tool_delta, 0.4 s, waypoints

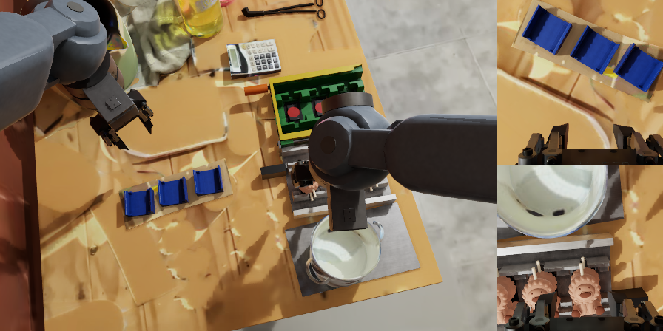R 63 778 265, -6 97 22, -100 -5 -7, 52. L -254 760 343, 0 100 0, -78 0 -62, 47. Camera 868, -7 93 35, 100 7 0

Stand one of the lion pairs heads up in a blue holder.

R502510501504496491501 L497504500499499500501
